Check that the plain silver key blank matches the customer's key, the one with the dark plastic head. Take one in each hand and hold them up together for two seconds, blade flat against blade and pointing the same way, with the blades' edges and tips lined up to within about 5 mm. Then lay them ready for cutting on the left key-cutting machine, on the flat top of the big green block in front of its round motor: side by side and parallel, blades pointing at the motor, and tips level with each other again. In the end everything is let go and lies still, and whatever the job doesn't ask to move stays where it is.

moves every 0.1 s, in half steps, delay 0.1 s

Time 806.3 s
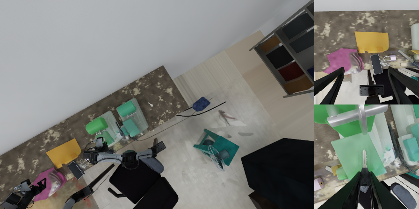C582 R379820208493592538597498523023 L275778141478589540587500549098

R481490509507502504490
R481490509507502504490
R485488510505502503490
R492484509505502503490
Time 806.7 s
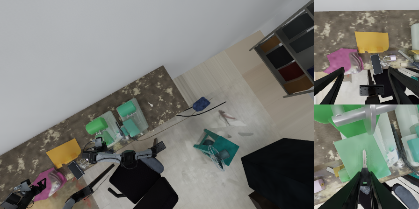C582 R377822208493592538597498523023 L275778141478589540587500549098

R495482509507502504490
R495482509506502506490
R495480509507502504490
R498482511505502503490
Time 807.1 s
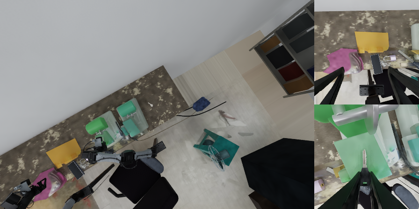C582 R376822208493592539597498523023 L275778141478589540587500549098

R495482509504502505490
R497490505
R498492503
R501494503
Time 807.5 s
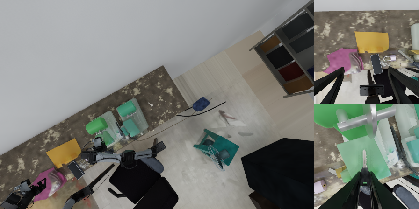C582 R376820208492591540597499522023 L275778141478589540587500549098

R501496503
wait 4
R500508500500502500490
R501516498500504500490
R503516499
R504524500
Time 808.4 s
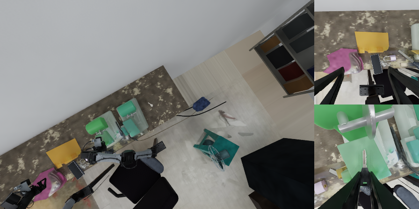C582 R376820209492591541598499521023 L275778141478589540587500549098

R505530499
R508532498
R508526498
R507524500
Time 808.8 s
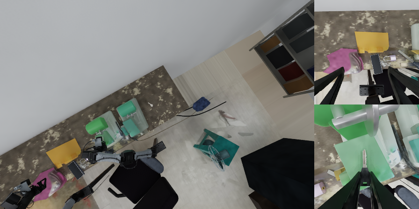C582 R375823209492591541598499521023 L275778141478589540587500549098

R507518500
R508514498
R507512500
R507510500
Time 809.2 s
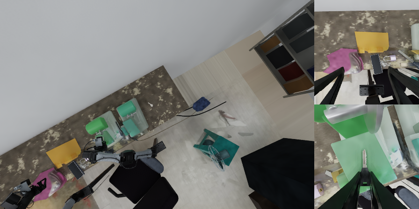C582 R375826209493591541598499520023 L275778141478589540587500549098

R508506498
R507502500
R507502500
R507502500
R507502500
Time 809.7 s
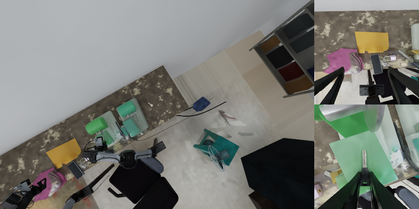C582 R375827209493591541598498520023 L275778141478589540587500549098

R505500499
R505500499
R504500498
R504500498
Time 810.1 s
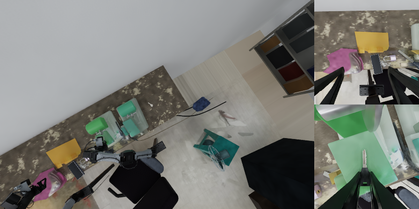C582 R376827209493591541598498520023 L275778141478589540587500549098

hold
hold
hold
hold
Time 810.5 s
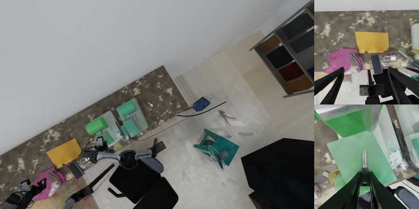C582 R376827209493591541598498520023 L275778141478589540587500549098

R499500497499500502524
R499500497499500502524
R499498497498500499519
R498498496
R495498497
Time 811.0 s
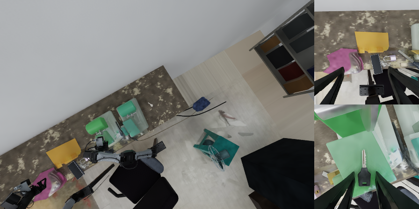C582 R377827209493591541598498520045 L275778141478589540587500549098

R495498497
R495492497
R496488500
R495484501 L517504510500502500460
R495482501 L534510517500502500460
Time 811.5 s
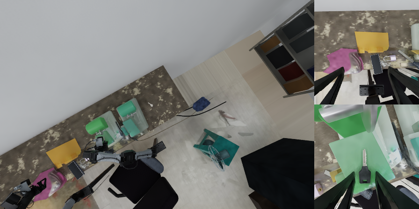C582 R377825208493591540598499520045 L275778141478589540587500549087

R508470491502500501507 L553518529500502500479
R523464481503500499507 L564520528498500499500
R523470481 L547514518
R539452488 L539512513499494502500
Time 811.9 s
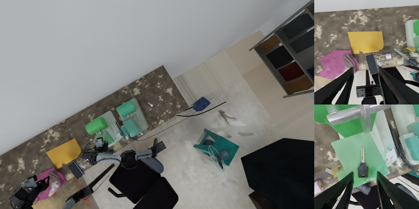C582 R378821206494591540598497521052 L285781147482589541590498543056

R557442498 L536514514500494504500
R574436504 L543516518
R556452503 L527510509499494502500
R558466511503500499500 L527510509499492502500
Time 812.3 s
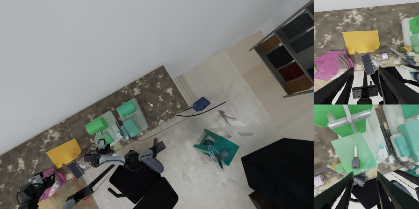C582 R386812205492591540598500520052 L293783151483590541591499541056

R568476519500498496500 L533512515499494502500
R583474525500496496500 L543518521
R561474522 L526516515499494502500
R561474531501492498500 L524518514498494503500
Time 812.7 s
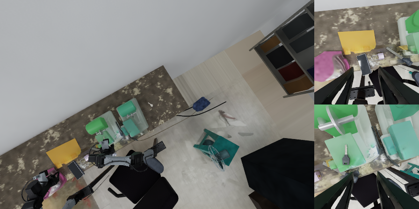C582 R397807206492592539598499521052 L300784154483589542592498540056

R564484537499488495500 L530522520496496502500
R577488543498486492500 L540526526
R557488533499488495500 L526524520496494502500
R557490533499484495500 L524522519496494502500
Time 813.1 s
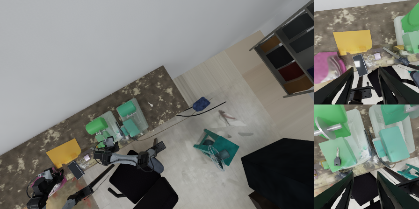C582 R407803211491592538597500524052 L307786158484590542592498538056

R563498539497484494500 L530522520498496503500
R576498549497482494500 L539524528
R555496537499484495500 L526522520495496504500
R553498536497482494500 L526522520495496504500
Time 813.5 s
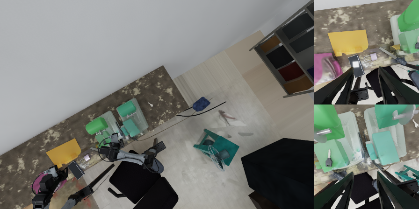C582 R417800217489592536596500528052 L314789162485590542593498537056

R558508543496482491500 L531520523498496503500
R571510553496480491500 L541520529
R552506537497482494500 L526516522500496504500
R549508535497480494500 L525514524
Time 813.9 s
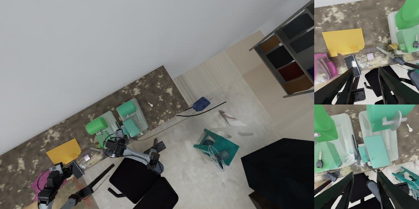C582 R428799226488593535594499533052 L321792166486591540594499535056

R552514542495478493500 L529512526500496504500
R567516553495478493500 L539514532501498503500
R548512537497480494500 L527504530
R546514536495478493500 L529498531505498503500
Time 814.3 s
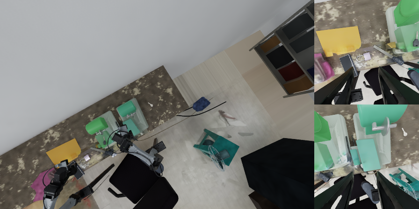C582 R436799233488594533593499537052 L327796168486592537594501534056

R546520543494476494500 L534498534507498504500
R560524556492478493500 L544504540507500504500
R543520537494478494500 L529502531505498503500
R539522537496476495500 L529502531505498503500
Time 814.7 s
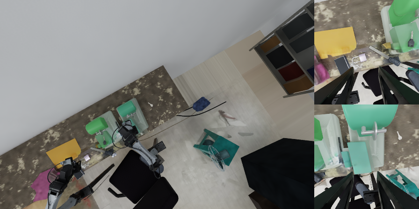C582 R445800241488594531591498542052 L333798172486592538595501532056

R542524543495476497500 L533500535505498503500
R554528555494476494500 L543504541505500503500
R538526538494478494500 L530504532
R532536540491476495500 L530504532505498503500
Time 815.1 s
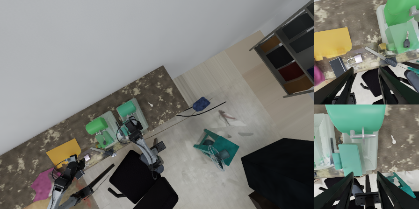C582 R453801250487594530588497547052 L340801176487592537595501531056

R535542551489476496500 L534502536506498501500
R544546563490478494500 L543506541506500501500
R528536547490478497500 L532506533
R525530549494478499500 L533506531
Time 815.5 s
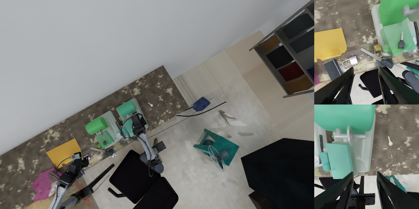C582 R460806257489596525585496552052 L346803181488592538596500529056

R528528558496478500500 L536504537505500503500
R538532573497478501500 L543508541505500503500
R528528556497480501500 L530506532505500503500
R523530555497480501500 L530508532505500503500
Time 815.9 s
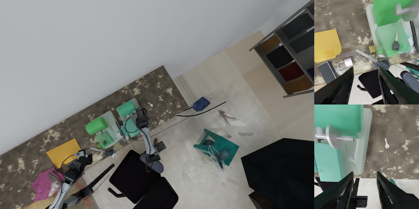C582 R466811266488597522582497558052 L352806185489592537596500528056

R525532561497480501500 L536506537505500503500
R536542574496480500500 L544510544505500503500
R526536555496484500500 L532512533
R523540555497482501500 L529514531502500504500
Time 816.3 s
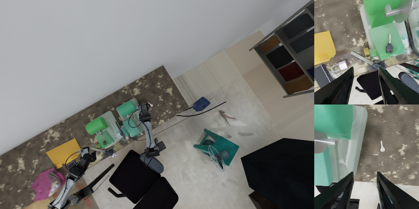C582 R472816275488598519578497563052 L359808190490592538597500526056

R523542560499482502500 L533510535
R533552570497482501500 L540514539505502503500
R526548550495484501500 L531516527
R522552550495482501500 L528518528
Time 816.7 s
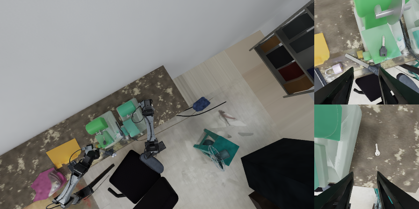C582 R477823284488598516573498568052 L365811195491592538597500524056

R520554553497482501500 L532514537502500504500
R526568562497482501500 L538520543502502504500
R521558543495486501500 L527520532
R517558535496486502500 L523522528
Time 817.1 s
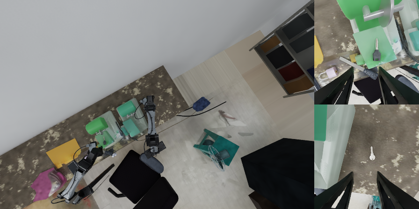C582 R480829291488598514569498572052 L370814200491592539597499523056

R511554532498486503500 L519516527
R510556531498488503500 L521514528502502504500
R511558525495490501500 L516518523
R509546519496492502500 L513514517
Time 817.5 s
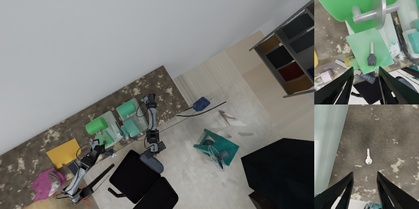C582 R481836295488599513565498576052 L373817204492592539597499522056

R509540517498492503500 L510514515
R508536514499494502500 L508512514
R506538510496494502500 L506512513
R506540506495494501500 L505512512
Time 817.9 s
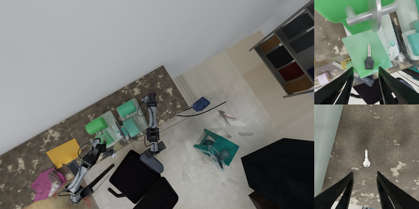C582 R482840297488599512563498577052 L375818206492592539597499522056

R506540506495494501500 L503512511
R505540507496494502500 L505512512501502503500
R506538506496496502500 L503512511
R505532503 L502510508
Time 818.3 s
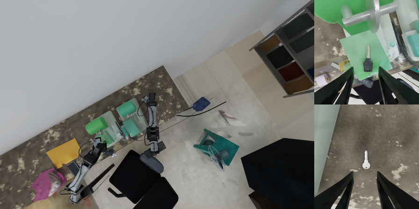C582 R482843298488599512562498579052 L375819207492592539597499522056

R505530499496498502500 L500508507
R505528499496498502500 L500506507
R506530497494498503500 L500506507
R506530494492498502500 L500506507
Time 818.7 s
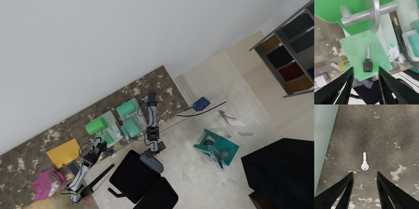C582 R482843299488598513562497579052 L375820207492592539597499522056

R504526493494498503500 L500506507
R502516497 L500506504
R499506497 L500504504
R499504497
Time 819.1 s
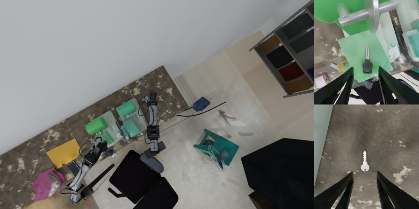C582 R483846298487599510561500579052 L376821208492592539598500522056

R499504497
R499504497
R499504497
R501504498
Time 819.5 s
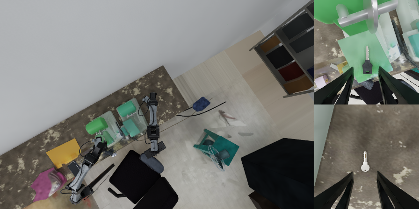C582 R483846298487599510561500579052 L376821208491592539598500521056

hold
hold
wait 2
R501506498
R502514497
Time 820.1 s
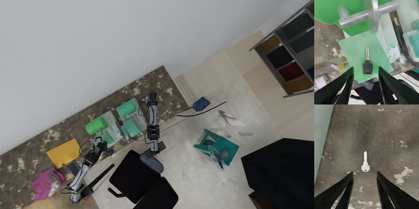C582 R483846298487599510561500579052 L376821208491592539598501521056

R502522497 L503506502
R501524498 L507514504
R501516498 L508514502
R499516497 L505518499
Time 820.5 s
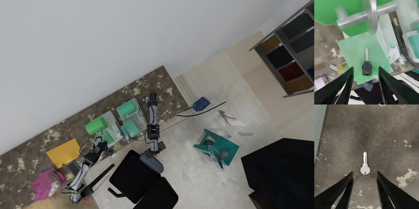C582 R483850298487599510561500579052 L376821209491591540598500521056

R500514500 L504520498
R500514500 L501522494
R499514497 L497526485494502503500
R501514498 L497524485
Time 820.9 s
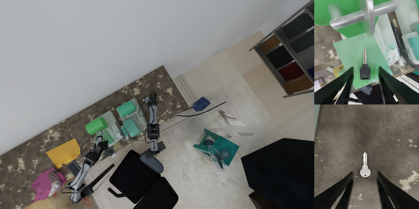C582 R483853298487599510561500579052 L377824210492591541598499521056

R501514498 L497518485
R501514498 L496510486
R499510497 L498500487
R499508497 L497502485
